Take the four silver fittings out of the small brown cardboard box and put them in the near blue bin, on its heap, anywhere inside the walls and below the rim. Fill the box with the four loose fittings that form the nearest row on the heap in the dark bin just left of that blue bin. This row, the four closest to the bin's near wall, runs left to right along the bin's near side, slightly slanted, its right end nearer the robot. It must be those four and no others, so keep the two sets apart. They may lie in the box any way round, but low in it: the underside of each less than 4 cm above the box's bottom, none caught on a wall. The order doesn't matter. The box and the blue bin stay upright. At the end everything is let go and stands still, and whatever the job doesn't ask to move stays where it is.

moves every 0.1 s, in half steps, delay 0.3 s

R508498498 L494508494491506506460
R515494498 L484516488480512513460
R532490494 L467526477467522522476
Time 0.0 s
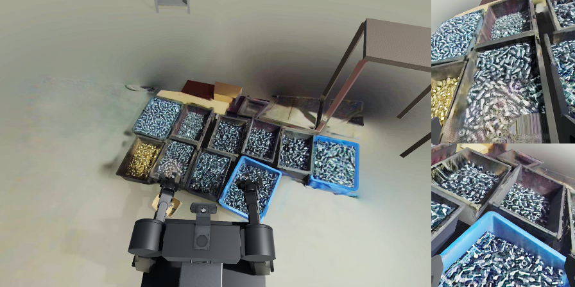C557 R554816403504535593596472506100e568811283 L440820404506540591592532479091e408810288

R553488491 L459528472460530530500
R571484485 L449528473459536531500
R572478483 L453534473457540527500
R577476482 L445544471457544527500
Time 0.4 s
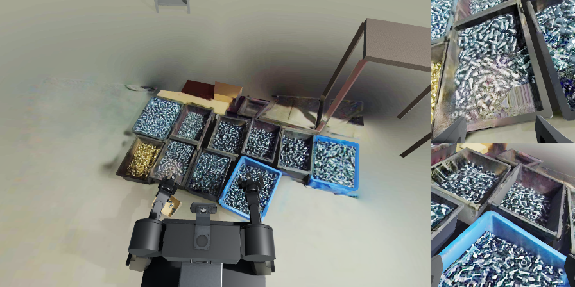C557 R559816402504536593596473506100e571810282 L435828398512563577583535458058e399805291

R578474480 L444552470456546522500
R578476480 L439554469456546517500
R574476483 L440552472457546513500
R565480486 L444546477464538508500
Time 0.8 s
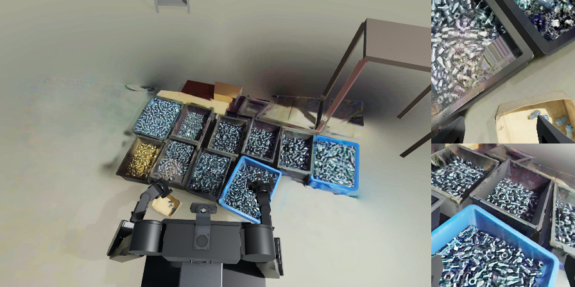C557 R575813399504537593596474506100e581805278 L428836389526587542552524418059e380792302

R561486486 L450540483471530505500
R543494487 L464532482477520502500
R534502491 L472520492486512500500
R517504496 L482510496493506500500
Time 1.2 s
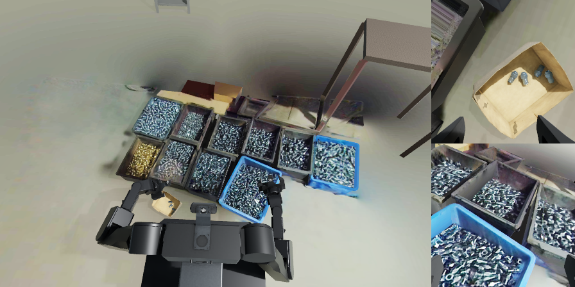C557 R586808396505535594596473506100e588801274 L421844383530595512524504403059e373783313

R511504497 L485504502
R507504497 L490500501
R507504497 L492500502
R506504499 L492500502
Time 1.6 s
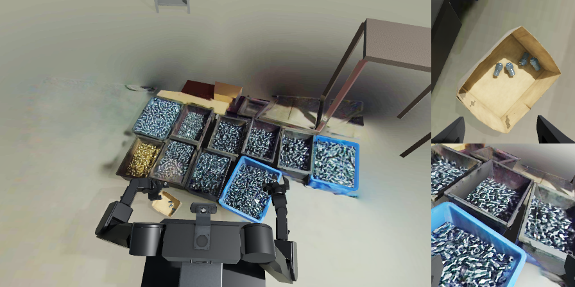C557 R589808396505535594596472505100e590799273 L419846382532595506520499402059e373781316

R503502499 L492500502
L492498502
L494498501
hold
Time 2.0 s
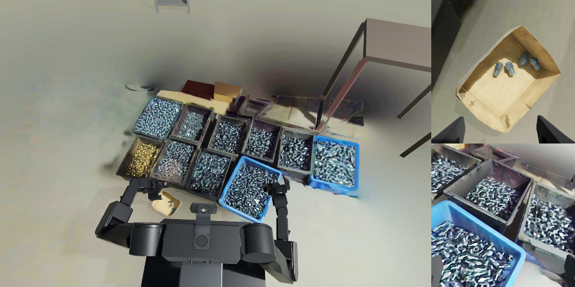C557 R589809395505536593596473505100e591799273 L419846382531595506520499402059e373781316

hold
hold
L509512494497490505467
L518524486495478508467
L542542467491468511482
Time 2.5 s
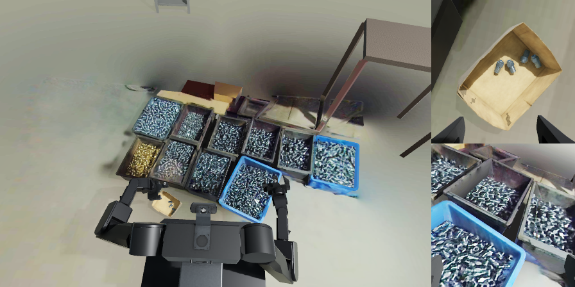C557 R589809395505536593596473505100e591799273 L418846382531595506520500402059e373781316

L560558453490460513500
L571560462494464506500
L558558475499470506500
L531552496499482502500
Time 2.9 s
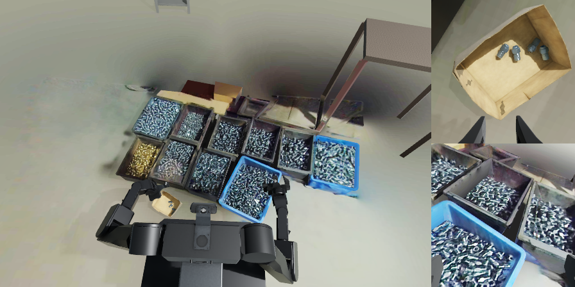C557 R589809395505536593596473505100e591799273 L419854379515599506545499411026e376786312

L522552502499496494500
L503544507
L505528510
L515514510
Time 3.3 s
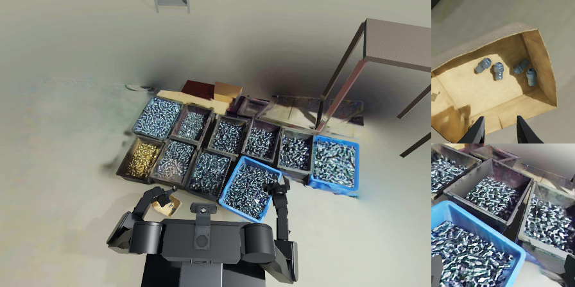C557 R589809395505536593596473505100e591799273 L425866377511599508557500418026e384794309

L516508501
L514504497
L514504497
L514504497
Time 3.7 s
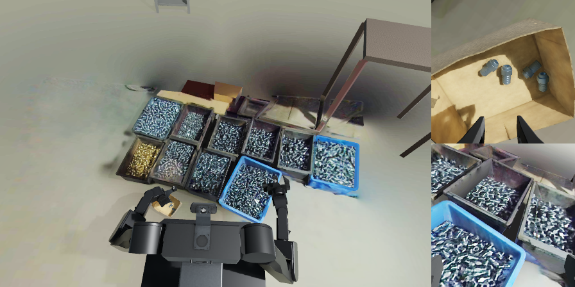C557 R589809395505536593596473505100e591799273 L424868379511599507558500418026e385795311

L514504497
L511502497
L507502497
hold
hold
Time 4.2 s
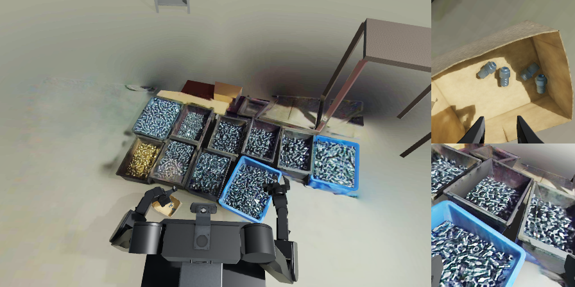C557 R589809395505536593596473505100e591799273 L426868378511599507557499418026e386795311

L504524500500500500505
L503548502500500500505
L505574496
L500582500
L497572498
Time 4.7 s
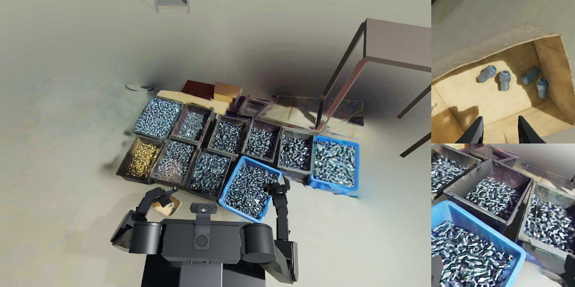C557 R589809395505536593596473505100e591799273 L427875379512599508556500417030e388797313

L493560496
L491542499
L493532500
L495516504
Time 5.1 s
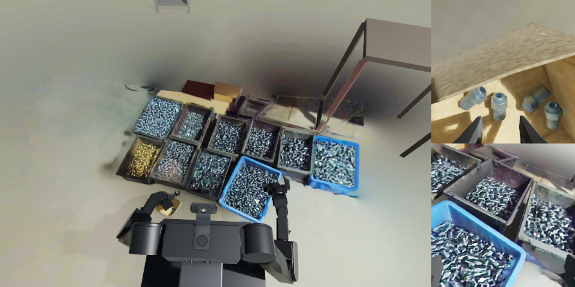C557 R589809395505536593596473505100e591799273 L427888378512599507556499417030e392799316

L496504502
L499498506
L499498506
L499498506
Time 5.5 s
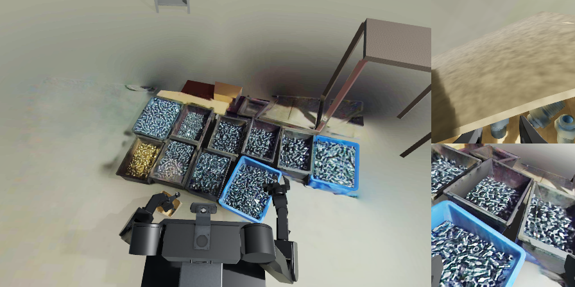C557 R589809395505536593596473505100e591799273 L427891378512599506557499418030e394799318

L499498506
L497498505
L498498503
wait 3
L500500500502500501469
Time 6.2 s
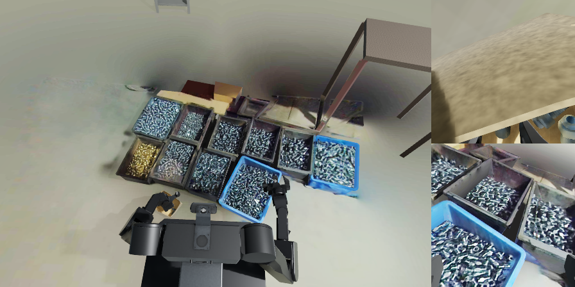C557 R589809395505536593596473505100e591799273 L426891378511599507557499418030e394799319

L500500500502500501469
L501500498500500500484
L500498500500500500486
L500498500500500500486
L501498503501500498486
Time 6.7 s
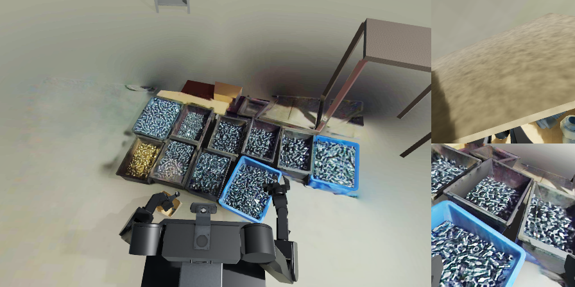C557 R589809395505536593596473505100e591799273 L426891379511599507557500418014e394799319

L500484500
L496470495
L500440496
L487414499
L486400510
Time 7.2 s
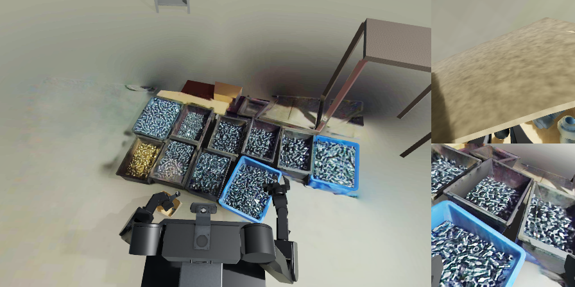C557 R589809395505536593596473505100e591799273 L429888378512599506556498417014e392799316

L497398512507504500490
L542414512508518495490
L574426513510528495490
L603438512510534492490
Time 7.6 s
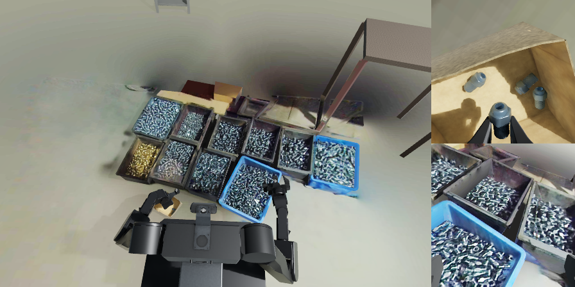C557 R589809395505536593596473505100e591799273 L429872378512599506556498417014e389798312

L626442513511540490490
L639450511512544489490
L632454507514544490490
L625462507513542494490
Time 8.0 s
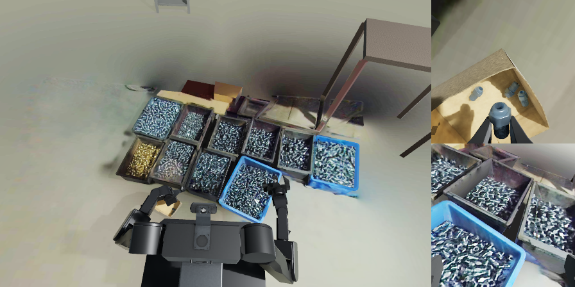C557 R589809395505536593596473505100e591799273 L444860379516598508537502407014e391798315

L628468507514542492490
L634478508512542491490
L629486505511542493490
L626496505513540494490
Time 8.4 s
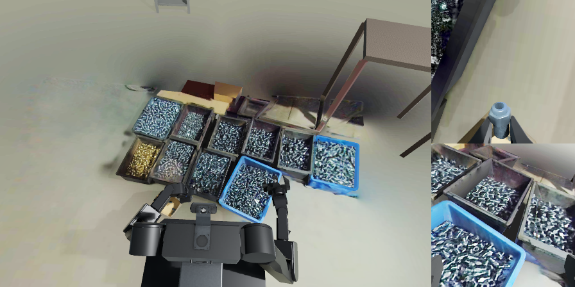C557 R589809395505536593596473505100e591799273 L469853380524597510507509401014e401800325

L623504503512540496490
L623506499511540497490
L622504505514540497490
L623512503514538497490
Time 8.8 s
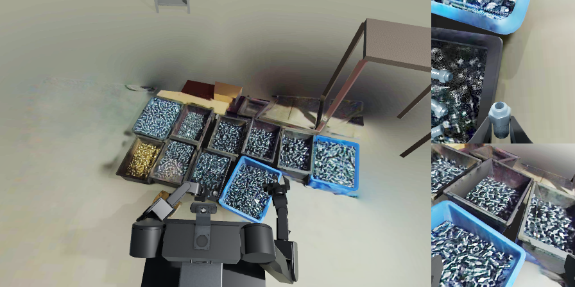C557 R589809395505536593596473505100e591799273 L499850381534593513475522406014e418800339

L619522506514536500490
L605552506511528502490
L585578511508518503490
L547596508500508507490
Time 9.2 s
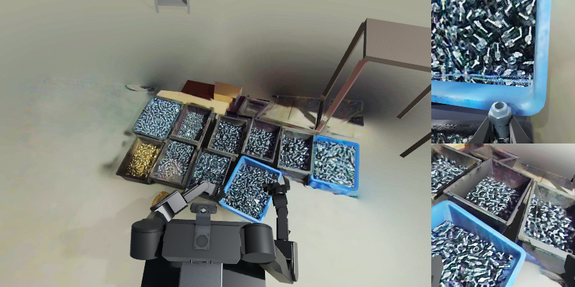C557 R589809395505536593596473505100e591799273 L525852383542589514452535419014e436795350

L521598508497500512490
L503574514498496511490
L498550511497498508490
L492526509
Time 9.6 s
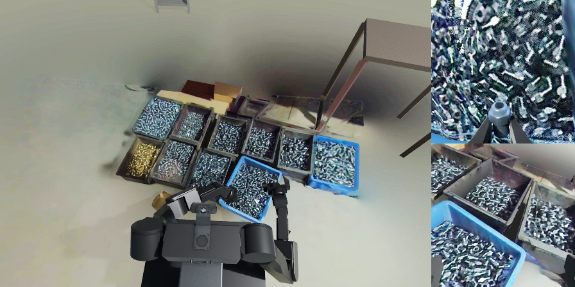C557 R589809395505536593596473505100e591799273 L538867384543589513448537423014e451791354

L490512508
L494504506
L497502505
L497502505
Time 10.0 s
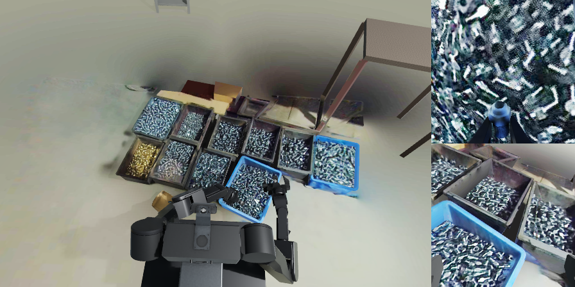C557 R589809395505536593596473505100e591799273 L538871385542590512447535423014e457790355

L497500505
hold
hold
hold
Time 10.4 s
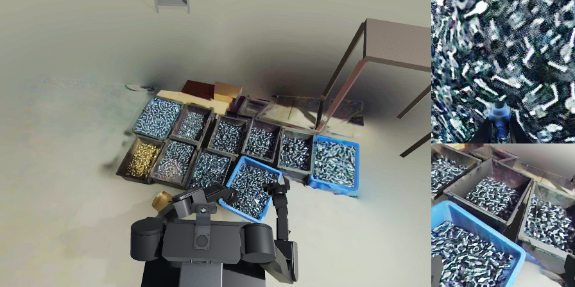C557 R589809395505536593596473505100e591799273 L537871385541590513447535423014e457790355

hold
L500500500500500500514
L500500500500500500512
L500500500500500500510
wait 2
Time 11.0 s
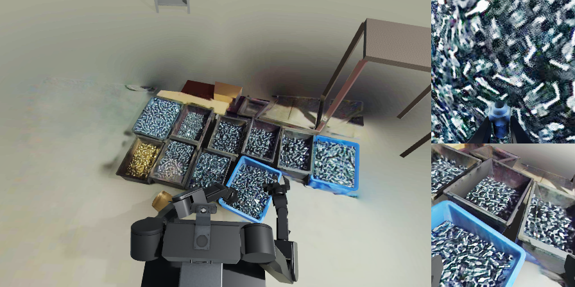C557 R589809395505536593596473505100e591799273 L538871386541590513447535423024e457790355

hold
L493476496
L485450490
L470408491497498493500
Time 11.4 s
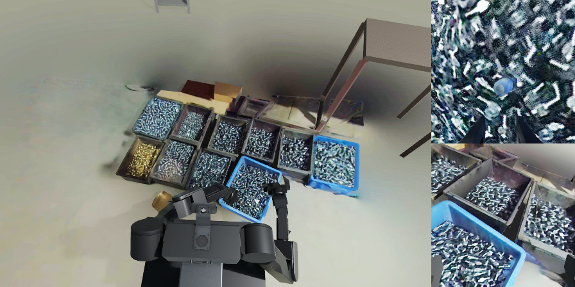C557 R589809395505536593596473505100e591799273 L538871386541590513447535423025e455790355

L438388497498496496500
L402406498496494495500
L382428493492494495500
L358464494490490501506
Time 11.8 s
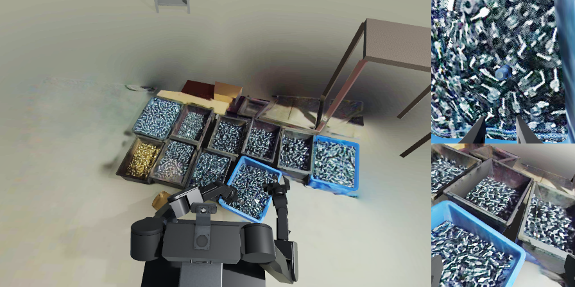C557 R589809395505536593596473505100e591799273 L528854383537592511446531422025e442792354

L348482498492488502506
L349496493489490503500e375488470
L346504494490490505500e379474472
L342512496492492509500
